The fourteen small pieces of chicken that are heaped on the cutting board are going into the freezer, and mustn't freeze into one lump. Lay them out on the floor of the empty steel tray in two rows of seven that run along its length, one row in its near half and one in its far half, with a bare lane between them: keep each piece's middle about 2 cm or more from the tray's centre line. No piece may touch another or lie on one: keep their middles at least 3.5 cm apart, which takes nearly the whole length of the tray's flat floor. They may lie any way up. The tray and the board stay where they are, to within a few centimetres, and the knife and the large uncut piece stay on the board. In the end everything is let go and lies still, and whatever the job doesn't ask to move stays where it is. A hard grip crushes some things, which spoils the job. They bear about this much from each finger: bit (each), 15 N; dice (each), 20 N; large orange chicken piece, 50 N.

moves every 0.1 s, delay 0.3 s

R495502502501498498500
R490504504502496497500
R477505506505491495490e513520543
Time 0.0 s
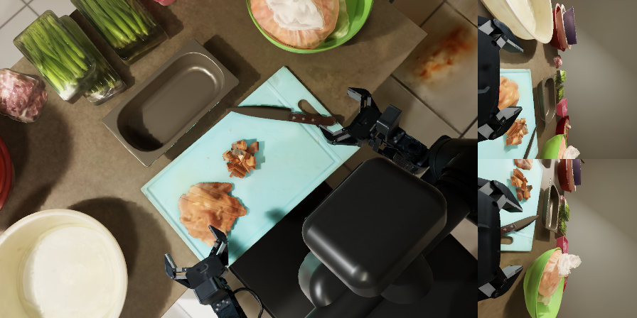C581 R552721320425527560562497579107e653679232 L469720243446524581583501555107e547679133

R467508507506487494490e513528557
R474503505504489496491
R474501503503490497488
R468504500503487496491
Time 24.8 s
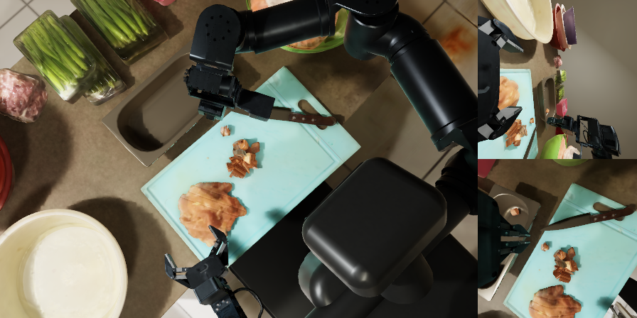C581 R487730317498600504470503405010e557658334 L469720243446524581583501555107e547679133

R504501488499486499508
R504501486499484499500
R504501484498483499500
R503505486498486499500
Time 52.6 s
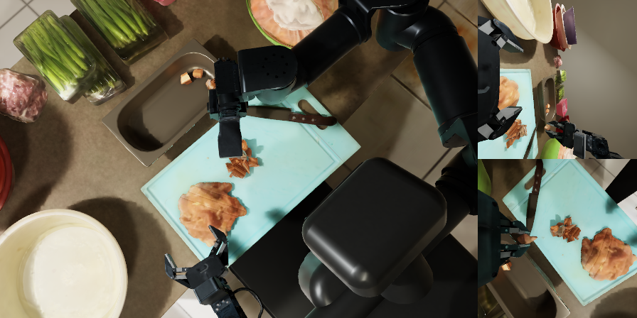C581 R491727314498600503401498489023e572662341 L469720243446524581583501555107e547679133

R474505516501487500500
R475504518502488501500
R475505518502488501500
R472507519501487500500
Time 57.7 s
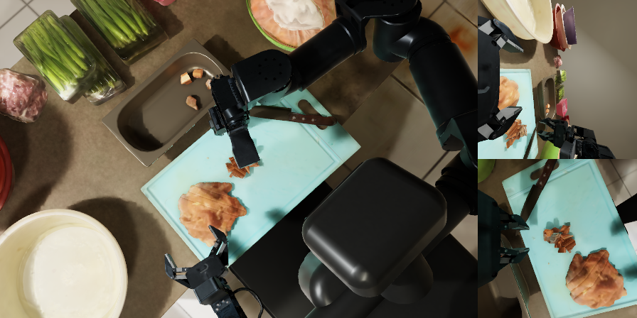C581 R496736307500600501406500465042e575670339 L469720243446524581583501555107e547679133

R505501496e501494502
R503500498
R503500498500501500500
R505501496
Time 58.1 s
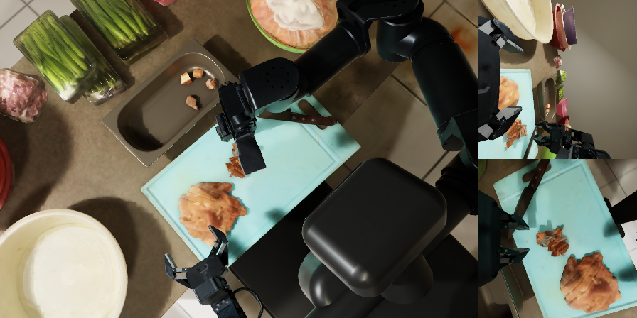C581 R499737304500600501406501466042e576670340 L469720243446524581583501555107e547679133

R506502495500501500500
R505502496
R503501498
hold
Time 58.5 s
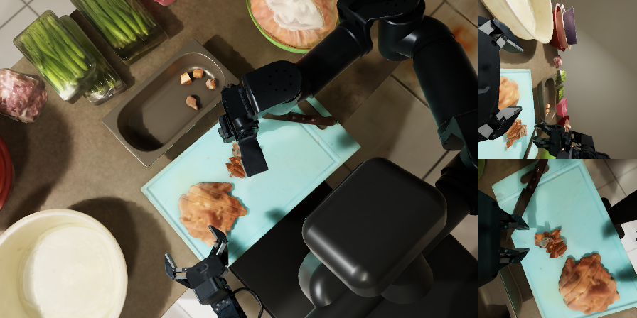C581 R501738303500600501405500468042e577670340 L469720243446524581583501555107e547679133

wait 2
R500503500
R501506499
R501513497
R500517497
R501519497
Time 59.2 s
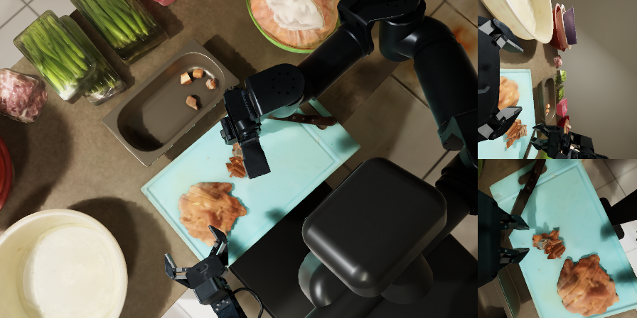C581 R501739302500600501405500468042e577671339 L469720243446524581583501555107e547679133

R501518498
R501514496
R501511496
R500506496
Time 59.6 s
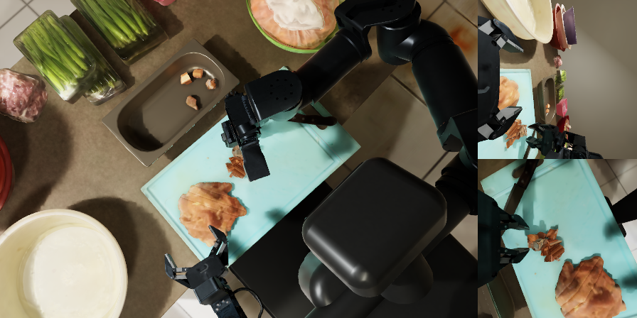C581 R502745302500600501405500468042e577673339 L469720243446524581583501555107e547679133

R501503497
R500501498500500500495
R500500498500500500495
R499500499500500500490
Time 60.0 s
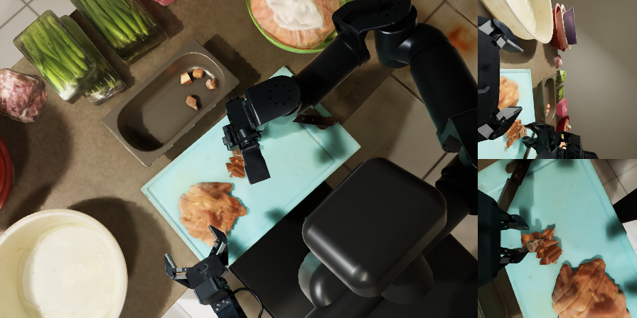C581 R502748301500600501405501468042e577675338 L469720243446524581583501555107e547679133

R500500499500500500490
R500501499500500500490
R501501499500500500490
R501501499499500500490
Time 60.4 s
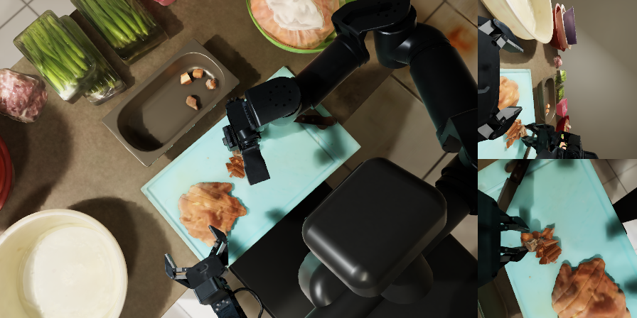C581 R502748300500600501405500468033e577675338 L469720243446524581583501555107e547679133

R501501500499500499490
R501501500500500499490
R501501500500500500490
R501501500500500500490
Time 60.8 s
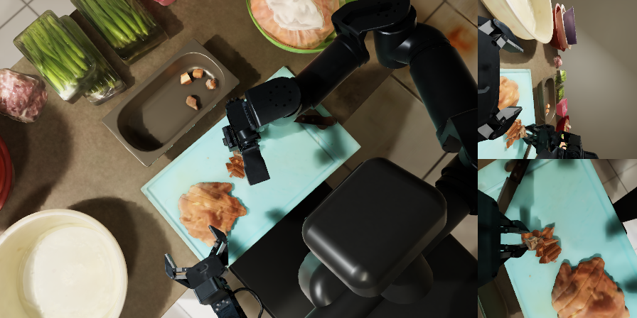C581 R502748300500600500405500468022e577675338 L469720243446524581583501555107e547679133

R501501500500500500492
R501501500500500500495
R501501500500500500495
R501498500500500500505
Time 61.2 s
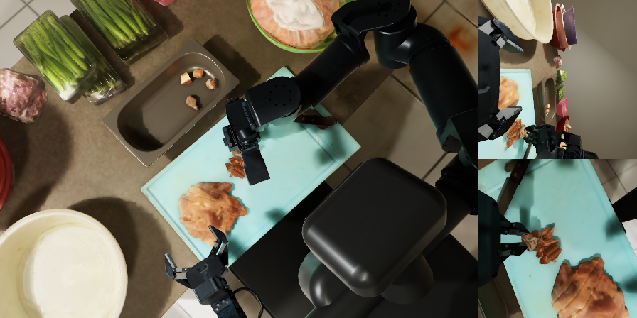C581 R502748300500600501405500468017e577675338 L469720243446524581583501555107e547679133

R501494500
R498486503500499500500
R494478506500497501500
R484470515501492503500
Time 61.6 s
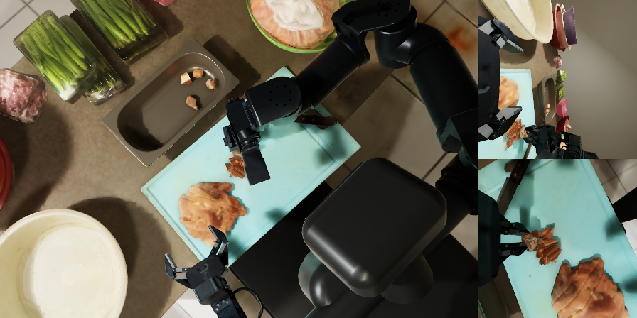C581 R503748300501600501405501468016e577674338 L469720243446524581583501555107e547679133

R480467521502489503500
R477468527503489503500
R476471527503488503500
R481478520502491503500
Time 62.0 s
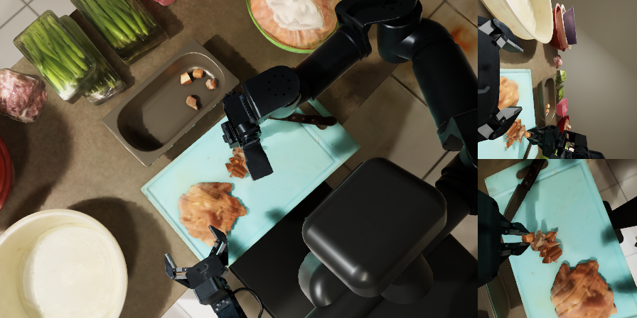C581 R500740304501600500409501458016e576670340 L469720243446524581583501555107e547679133

R485483514501495503500
R491489506501498502500
R493492503
R495495500
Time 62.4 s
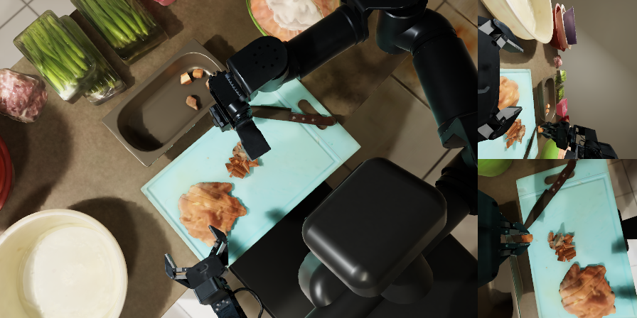C581 R495733311500600503415501447016e574664341 L469720243446524581583501555107e547679133

R496495500
R496495500
R496495500
R497497500
R498498499
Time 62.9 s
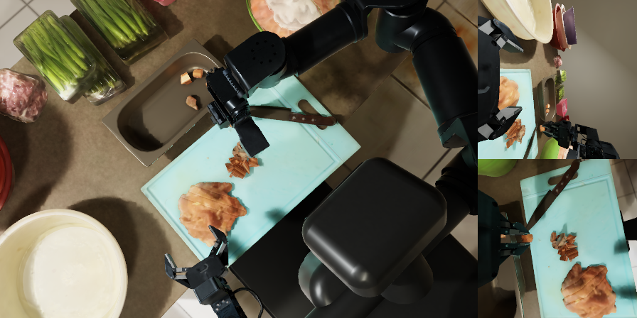C581 R494732312499600503415501447016e573663341 L469720243446524581583501555107e547679133

R499499499
hold
hold
hold
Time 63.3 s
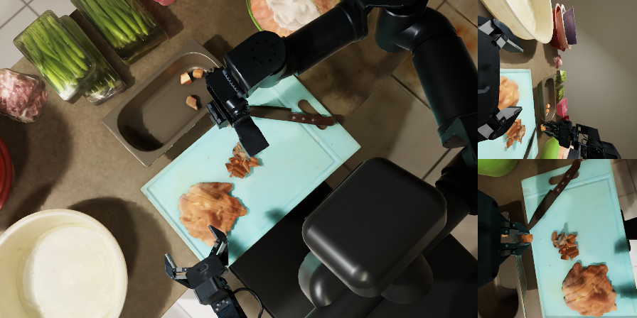C581 R493731312498600503416500446016e573663341 L469720243446524581583501555107e547679133

R495500505500498501500
R492500511500497501500
R485500522501496500500
R480500528501494500500
R483500524501495500500
R483501524501495500500
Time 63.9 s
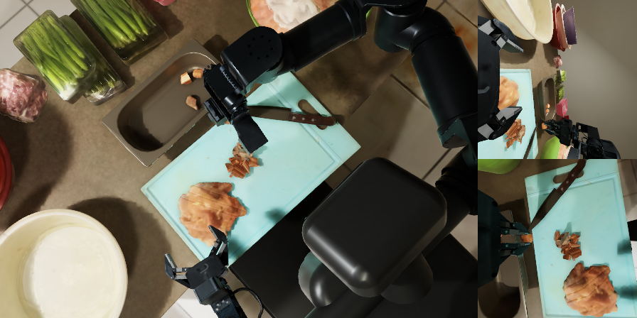C581 R490731316497600503418500442016e571662340 L469720243446524581583501555107e547679133

R480503527501494501500
R480503528502495501500
R483511524502495500500
R485520521501495500500
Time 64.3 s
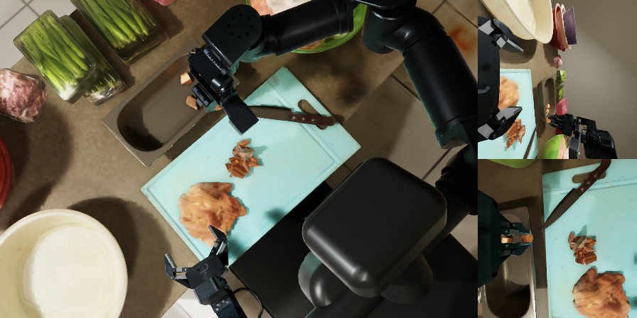C581 R482731326495600504424499435016e564660338 L469720243446524581583501555107e547679133

R492516513
R498518505
R499521501
R501524501
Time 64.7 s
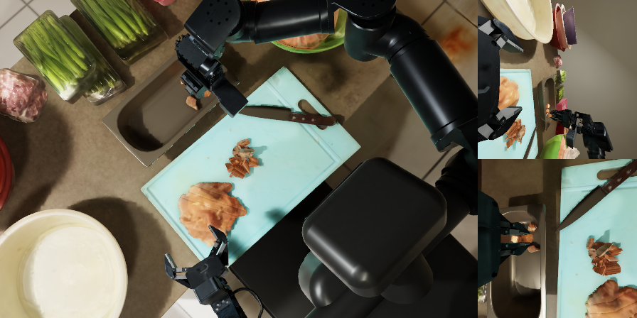C581 R476736334494600505428500430016e557660334 L469720243446524581583501555107e547679133

R501518500
R502514500
R502512500
R501512500e498510495
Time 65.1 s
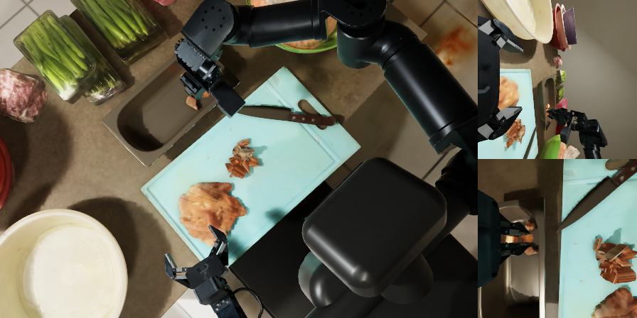C581 R476743334494600505428500430016e554663331 L469720243446524581583501555107e547679133

R501511500e497510495
R501510498
R501507499
R501506500
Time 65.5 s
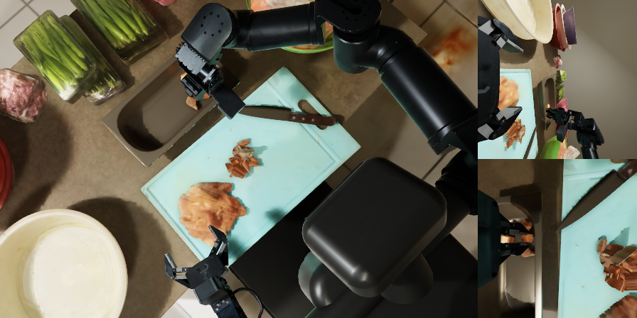C581 R476747335494600506428500430016e553665330 L469720243446524581583501555107e547679133

R501506500
R502506500500500499514
R502505500500500499507
R501503500
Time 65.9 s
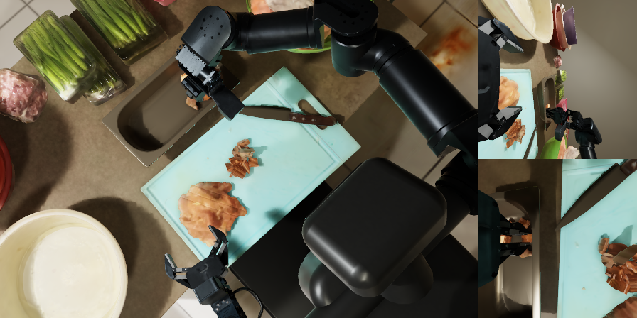C581 R475749335494600505428500430018e553666329 L469720243446524581583501555107e547679133

R501502500
R502502500
R502502500
R501501500
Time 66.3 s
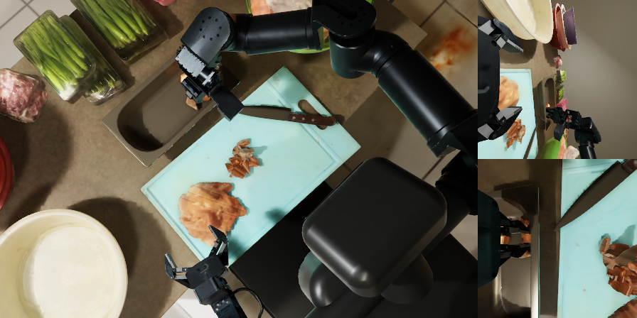C581 R475750335495600505428500430024e552666329 L469720243446524581583501555107e547679133

hold
hold
R501497500
R501493500
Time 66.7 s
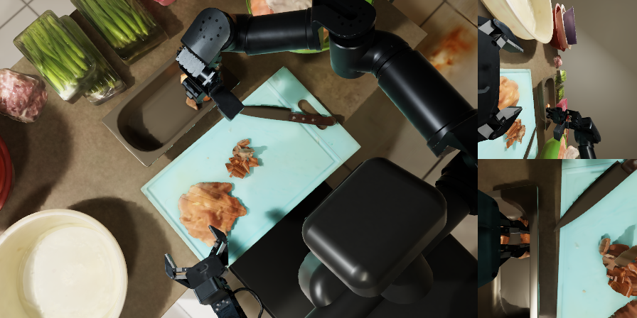C581 R476750335495600505428500430024e553666329 L469720243446524581583501555107e547679133

R500480500500500500506
R500468500500500501506
R501462496500498501508
R505463492501496500505
R510473482501490500500
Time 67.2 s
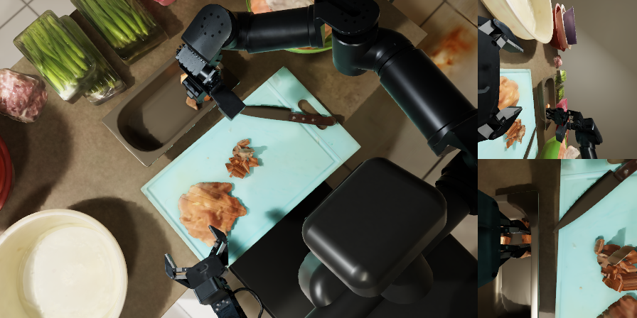C581 R477744334496600505428500430028e554664331 L469720243446524581583501555107e547679133

R514483474500485500500
R517493469499483499500
R518497469499483498500
R514499478500488499500
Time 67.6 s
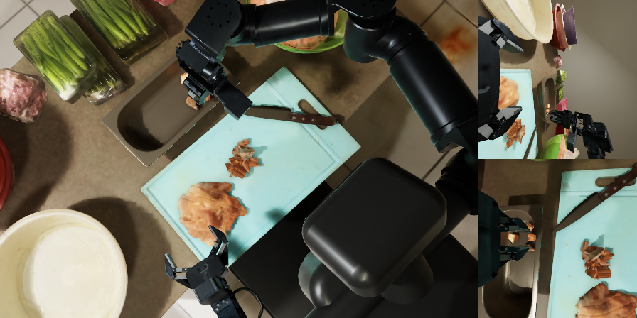C581 R481734327496600505438501421032e559661335 L469720243446524581583501555107e547679133

R513501478500487499500e505507501
R516503474500485499500e504509500
R513504475499488499500
R513505476499487499505
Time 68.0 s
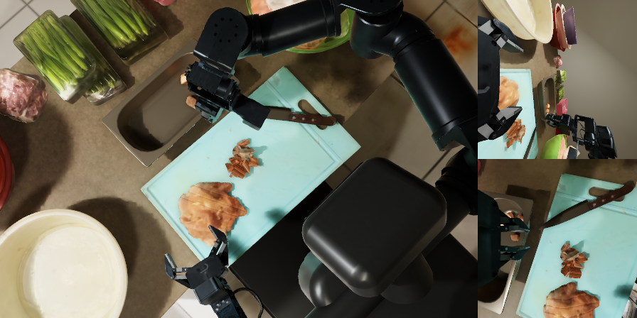C581 R487733317497600504456502410032e561661336 L469720243446524581583501555107e547679133

R515506475500486499505
R514506476499488499500
R512505479499489499500
R509504483500490499500
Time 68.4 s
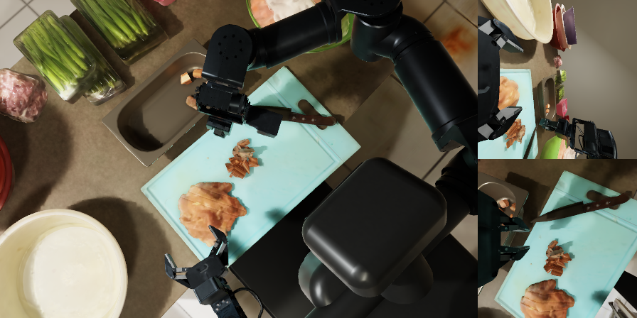C581 R493735306498600502474502404036e562663336 L469720243446524581583501555107e547679133

R508503484500492499500
R507503487499494500500
R506502490499494500500
R504501494500496500500
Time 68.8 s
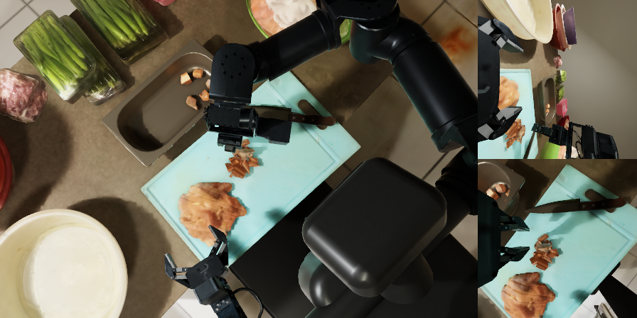C581 R497737299499600501487501401037e561664335 L469720243446524581583501555107e547679133

R502501495500497500500
R503501494500497500500
R503502492500497500500
R504502492500496500500
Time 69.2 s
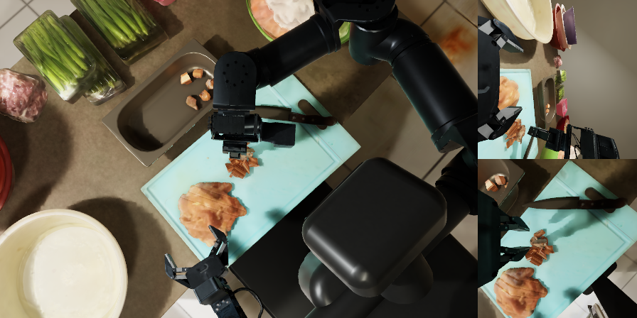C581 R498737297499600501492501400037e561665335 L469720243446524581583501555107e547679133

R503501494500497500500
R502500497
hold
hold
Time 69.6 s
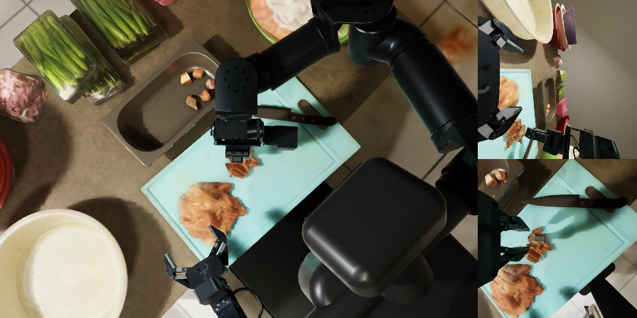C581 R500738294499600501497501400037e561666335 L469720243446524581583501555107e547679133

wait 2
R503503500500500500496
R506506500500500500495
R510511500
R513515499
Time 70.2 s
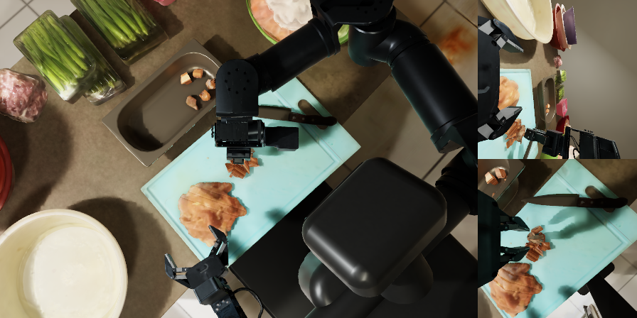C581 R501738294499600501497501400035e562667335 L469720243446524581583501555107e547679133

R511518499
R508519499
R504514499
R502511499
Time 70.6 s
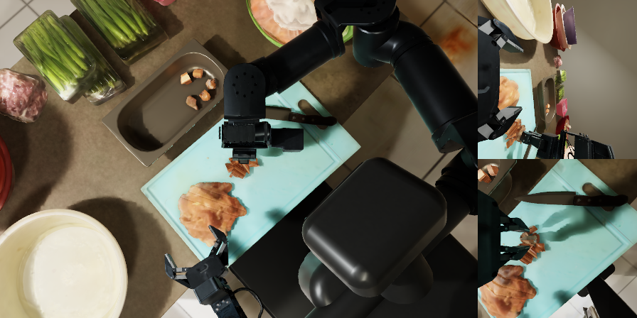C581 R504743294499600501497501400032e564669335 L469720243446524581583501555107e547679133

R501505500500500499495
R501502499500500499495
R500500500500500500491
R499500501500500500491
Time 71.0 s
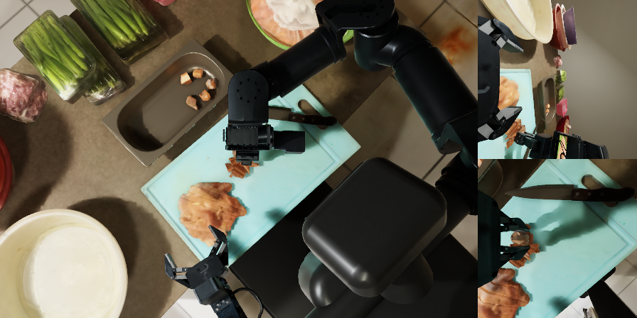C581 R505748294499600501497501400031e565672335 L469720243446524581583501555107e547679133

R499500501500500500491
R499500501500500500491
R499500501500500500491
R499500501500500500491
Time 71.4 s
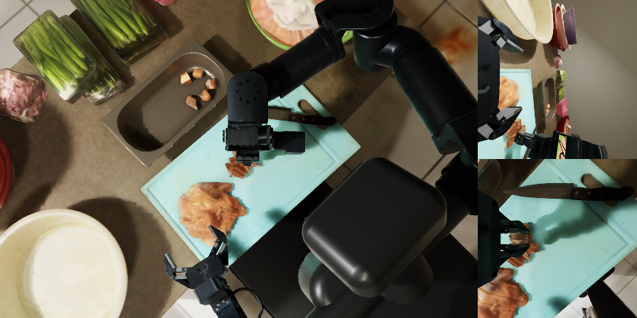C581 R505748294500600501497501400021e565672335 L469720243446524581583501555107e547679133

R500500500500500500491
R500500500500500500495
R500500500500500500495
R500496500500500500495
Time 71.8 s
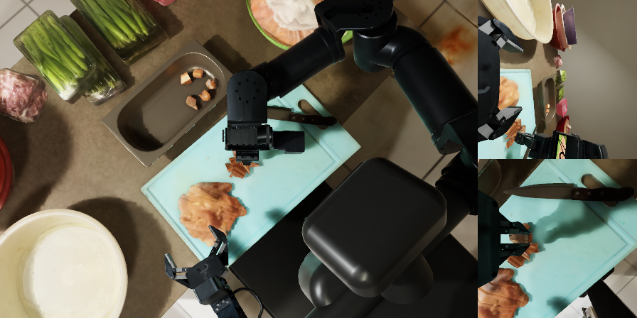C581 R505748294500600500497500400018e565672335 L469720243446524581583501555107e547679133

R500493500500500500506
R498486502500502501500
R496481504500504501500
R490480509500508501500
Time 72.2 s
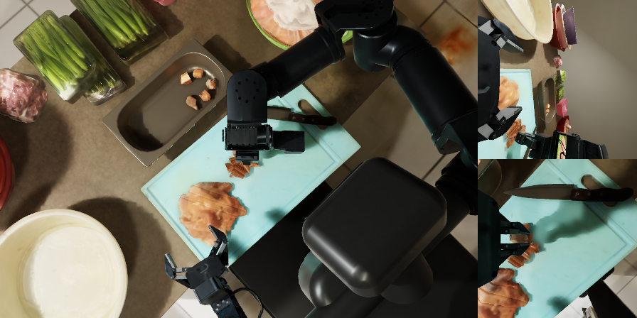C581 R505747294500600501497501400018e565671335 L469720243446524581583501555107e547679133

R486481513501512501500
R483482517501516501500
R482483518501517501500
R481484519501517501500
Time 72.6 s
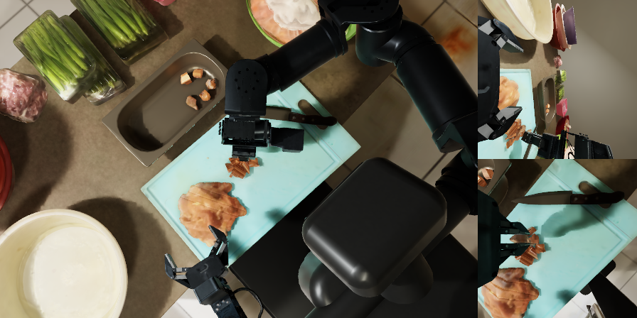C581 R501739297499600501483501401018e565667336 L469720243446524581583501555107e547679133

R481485518500517501500
R483486517500516502500e500500500
R484487515501515501500e500500500
R490491508500510501500
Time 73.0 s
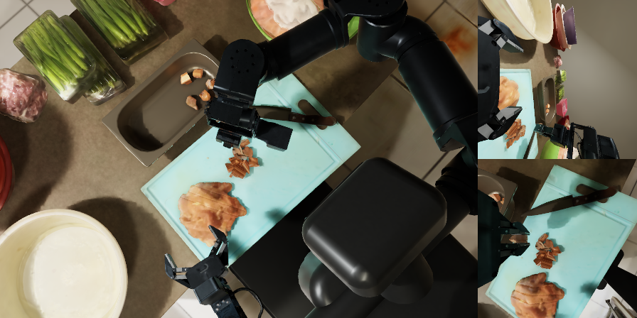C581 R494733305498600503460502408018e565665337 L469720243446524581583501555107e547679133

R494494504499506501500
R497496502
R499498502
hold
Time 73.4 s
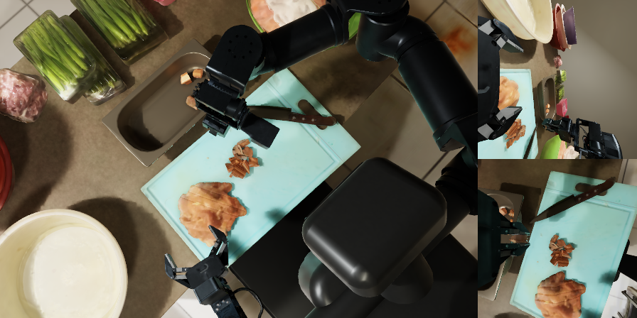C581 R490730308497600503449501414018e565665337 L469720243446524581583501555107e547679133

hold
hold
R495500504501501500500
R490500509502503501500
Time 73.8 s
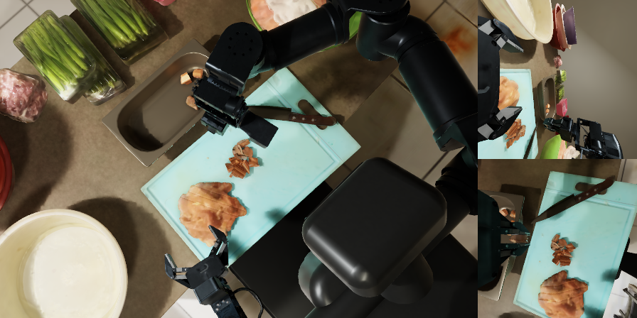C581 R490729309497600503448501415018e565664337 L469720243446524581583501555107e547679133

R481501516503505504500
R475501522504506505500
R479501519503505504500
R479500518503505505500
R476501521503507505500
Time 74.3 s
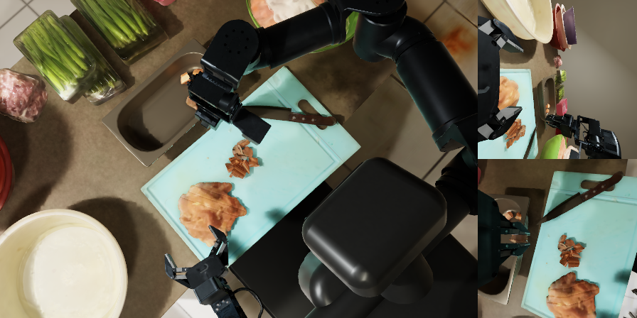C581 R483730315493599507443502418018e563664336 L469720243446524581583501555107e547679133

R473501524504508505500
R472503524504507506500
R472504524503506506500
R477505521503506505500
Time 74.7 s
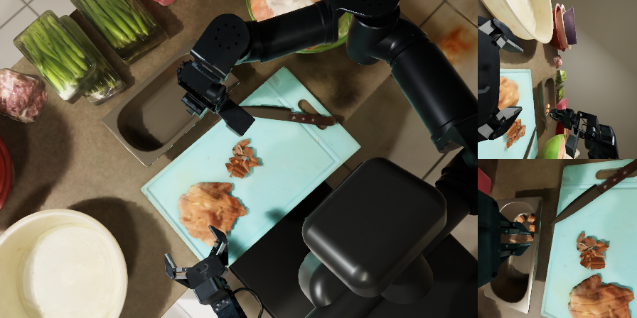C581 R474731324487598513435502424018e559663334 L469720243446524581583501555107e547679133

R480513518502504504500
R482523515501503503500
R490519510
R495520503
